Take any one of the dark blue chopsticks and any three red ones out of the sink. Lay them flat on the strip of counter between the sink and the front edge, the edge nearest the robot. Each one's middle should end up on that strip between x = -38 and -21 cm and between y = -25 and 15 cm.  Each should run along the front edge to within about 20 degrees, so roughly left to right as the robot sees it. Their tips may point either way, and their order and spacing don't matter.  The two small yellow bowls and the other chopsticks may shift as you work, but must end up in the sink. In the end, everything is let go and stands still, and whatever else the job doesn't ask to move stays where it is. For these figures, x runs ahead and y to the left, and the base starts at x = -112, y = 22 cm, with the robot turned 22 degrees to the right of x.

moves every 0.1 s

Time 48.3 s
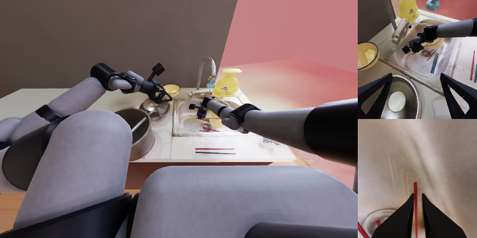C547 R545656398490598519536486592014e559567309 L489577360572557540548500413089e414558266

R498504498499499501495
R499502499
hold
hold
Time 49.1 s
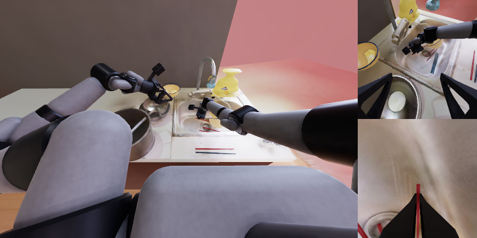C547 R543657398488598518536487593005e559568309 L489577360572557540548500413089e414558266

hold
R502499500
R502496500
R502492500
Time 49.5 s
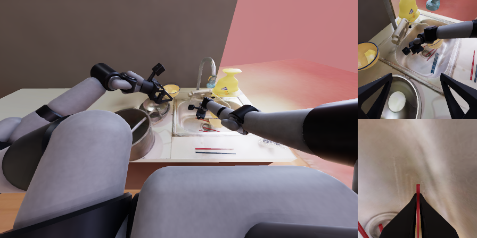C547 R542657397487598518535488593005e559567309 L489577360572557540548500413089e414558266

R503485501
R506480502
R507484504
R508492504
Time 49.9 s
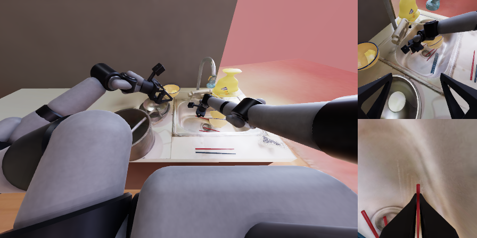C547 R542651398487597519534487593005e560562310 L489577360572557540548500413089e414558266

R506499500
R505501498
R505500499
R504500499
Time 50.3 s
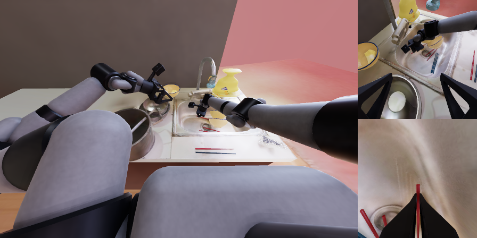C547 R543652398488597519535487593005e560562310 L489577360572557540548500413089e414558266

R502500499
hold
hold
hold
R495493493
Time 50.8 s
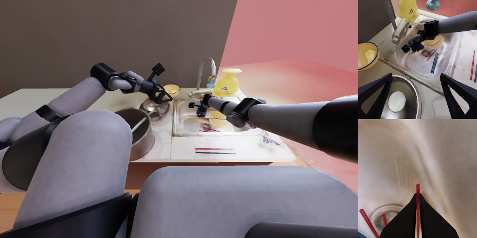C547 R543652396488598518535487593005e561561310 L489577360572557540548500413089e414558266

R489487486501500502496
R485484483502501503496
R485485481503501503496
R483492475502500504496
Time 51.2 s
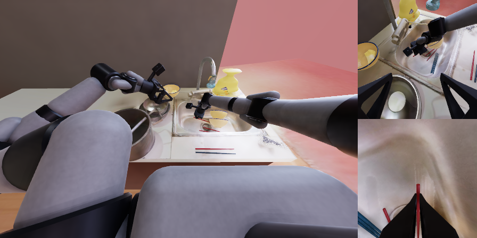C547 R535648388484597520537487592005e571557308 L489577360572557540548500413089e414558266

R481495472501500504496
R482494472501500503496
R480494470501499503496
R487497481
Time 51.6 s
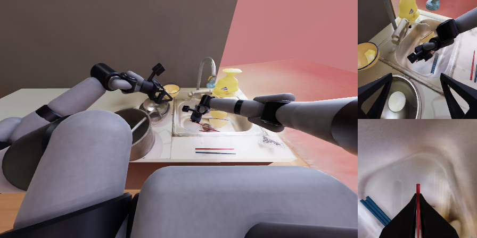C547 R527645377479595522537487592005e580556305 L489577360572557540548500413089e414558266

R488488475499497502496
R485476463498496502496
R485463458496492500496
R493455466495490498496
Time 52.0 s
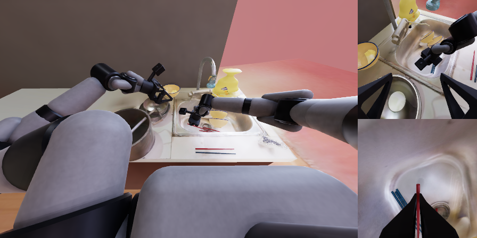C547 R523636362477596515529492595005e587551303 L489577360572557540548500413089e414558266

R501450470494489496496
R502450469494489496496e513462492
R502454464494489496496e513464489
R503458461494489496496
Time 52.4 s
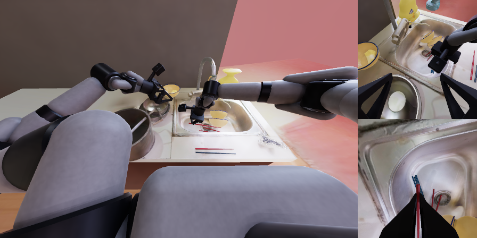C547 R524618348482598503514499599005e592537300 L489577360572557540548500413089e414558266

R505470462495491497496
R503480465496493499496
R505487464496494499496
R503492477497497500496
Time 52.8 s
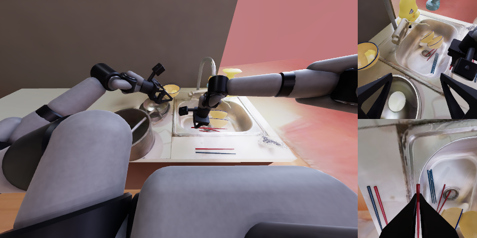C547 R525611334484599496505504600005e596528295 L489577360572557540548500412089e414558266

R502494478498497501496
R504498469497497501496
R503498462497496501496
R503500469498497501496
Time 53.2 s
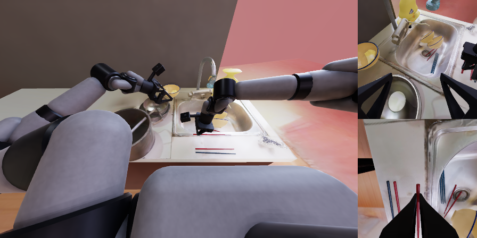C547 R527611323483598492501508600005e600527291 L489577360572557540548500413089e414558266

R503502474498497501496
R502510481498498501496
R500515488
R497517494
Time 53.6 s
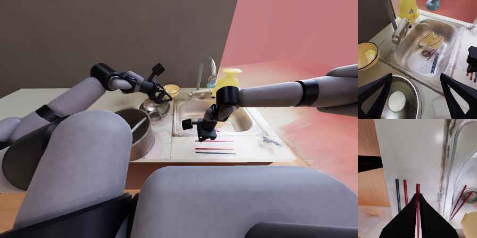C547 R529615316484598490500510599005e602528289 L489577360572557540548500413089e414558266

R496518497
R496510499500498501514
R496503499500498501511
R495498500500498501508
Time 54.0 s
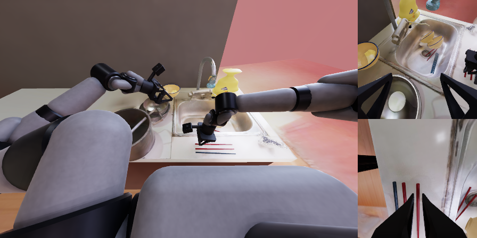C547 R529619316484598490499510599015e602531290 L489577360572557540548500413089e414558266

R495498500
R496498500
R496498500
R497493500
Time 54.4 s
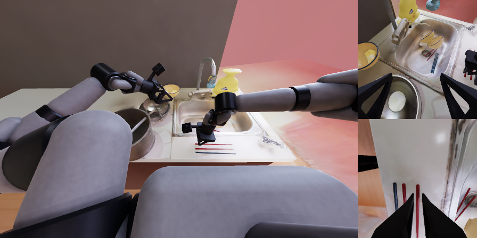C547 R529619316484598490498510599015e602530290 L489577360572557540548500413089e414558266

R498489500
R499480500
R499473499
R501480501
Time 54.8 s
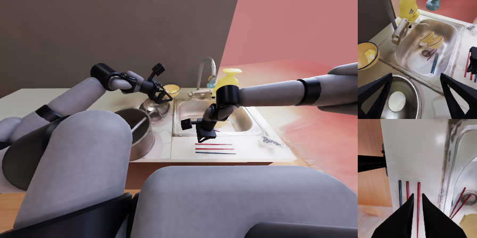C547 R528612316483598490497510599015e602527289 L489577360572557540548500413089e414558266

R502492500
R502499498
R502499497
R501499498
R501499498
R501499498
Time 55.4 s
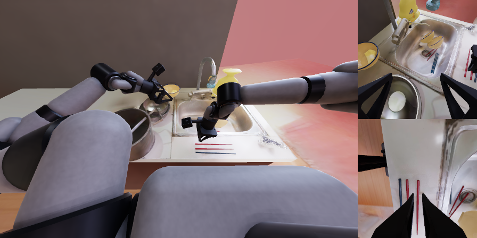C547 R528611316483598490497510600015e602525288 L489577360572557540548500413089e414558266

hold
hold
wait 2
R502500513501501498500
R505500526501502497500
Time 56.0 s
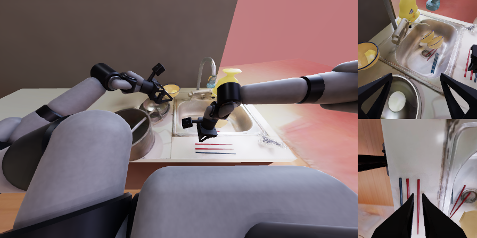C547 R529612318485598489499511599015e602525289 L489577360572557540548500412089e414558266

R506499538503502495500
R505498540503501495500
R503498539503501495500
R501498525502500497500
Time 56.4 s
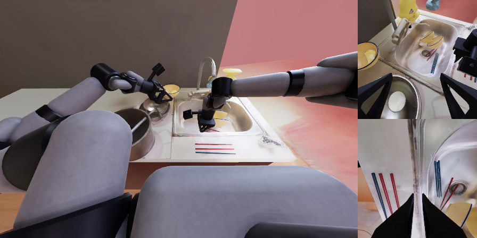C547 R532612332491599491503509600015e597525293 L489577360572557540548500413089e414558266

R500503523502500497500
R503510530502500496500
R506514537503501495500
R502509520501500497500
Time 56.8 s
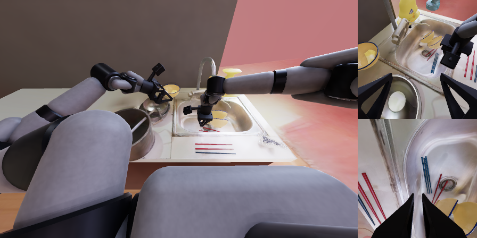C547 R535615343497600494506506600015e591527297 L489577360572557540548500413089e414558266

R500515515501500497500
R502523520502500496500
R505530524501501495500
R501520513500500497500
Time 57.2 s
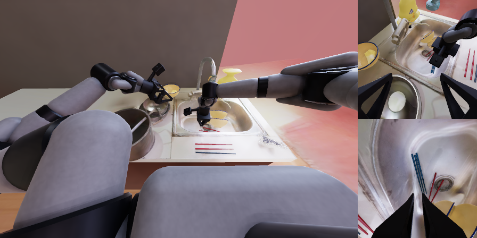C547 R536623350502600495509504600015e587532301 L489577360572557540548500413089e414558266

R499519512501499497500
R501526515501499496500
R504533518501501495500
R500523508500500497500
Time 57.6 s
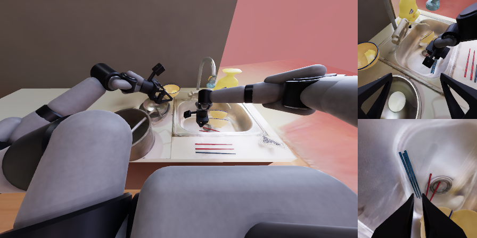C547 R539634356508600496512503599015e581539305 L489577360572557540548500413089e414558266

R499521510501499497500
R502525516502499496500
R504529516501500496500
R500519507
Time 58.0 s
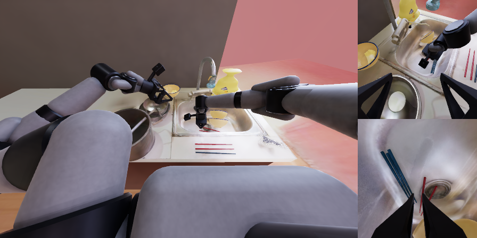C547 R541643361513599497513501599015e575546307 L489577360572557540548500413089e414558266

R500513506500499498500
R503512509
R504513510501500498500
R503511507
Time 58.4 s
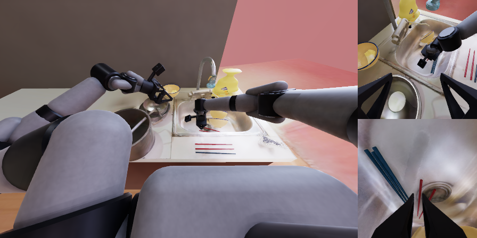C547 R543649364516599497514501599015e572549307 L489577360572557540548500412089e414558266

R500507506501499499500
R499505505
R499505504
R500506503
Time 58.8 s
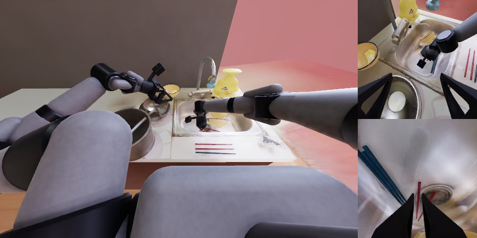C547 R544651365517598497514501599015e571551307 L489577360572557540548500412089e414558266

R500506503
R500506503
R499503504
R498499504
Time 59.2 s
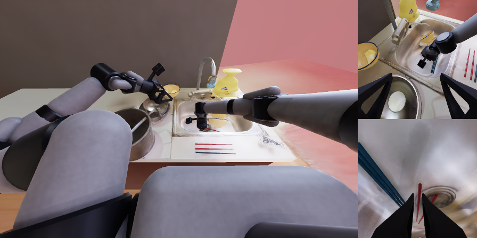C547 R545654364517598496514501599015e571553307 L489577360572557540548500412089e414558266

R497498504
R497498504
R497498504
R497498504
R498498503
R499498502
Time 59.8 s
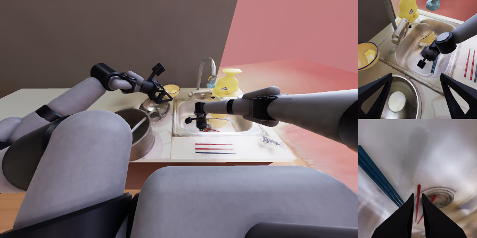C547 R544654365517599497513501599015e570553307 L489577360572557540548500413089e414558266

R500498502
hold
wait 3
R500502500500501499500
R501505500
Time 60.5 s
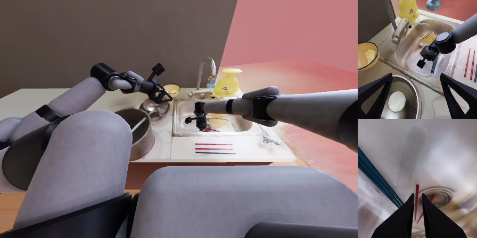C547 R544654366517598498513500599015e570553307 L489577360572557540548500413089e414558266

R500506499
R501507498
R500507499
R499505499499500500495
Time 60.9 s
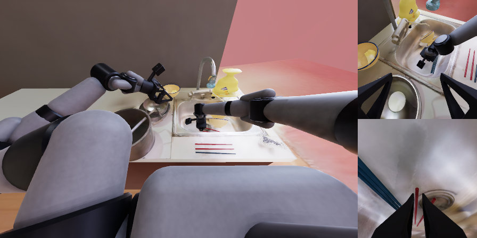C547 R544656366518598498514500599014e569555307 L489577360572557540548500413089e414558266

R499504498499500500495
R499502498
hold
hold
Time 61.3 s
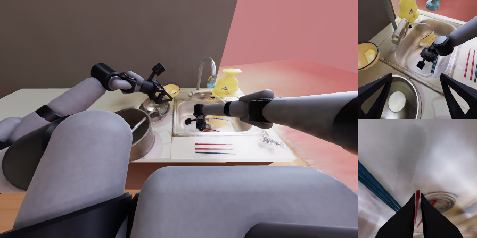C547 R544657366518598498514500599010e568555307 L489577360572557540548500413089e414558266

hold
R500500500500500500490
R500499500500500500490
R500499500500500500495
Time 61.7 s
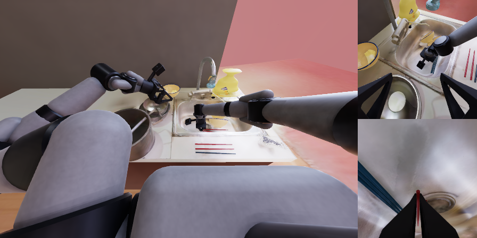C547 R544657366518598498514500599005e568556307 L489577360572557540548500413089e414558266

R500499500500500500495
R500499500500500500495
R500495500
R500491500
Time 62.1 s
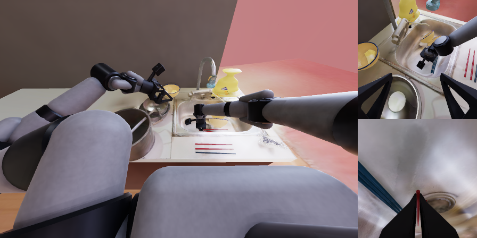C547 R544657366518598498513500599005e568555307 L489577360572557540548500413089e414558266

R500486500
R503481500
R506487499
R506494499
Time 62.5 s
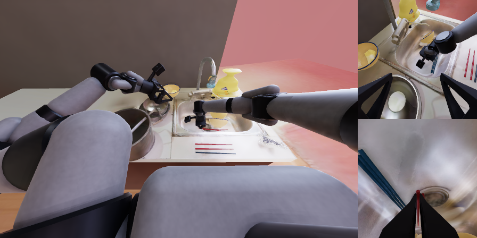C547 R543652367517599499513499599005e570552308 L489577360572557540548500413089e414558266

R505499498
R503500497
R503500497
R503500498
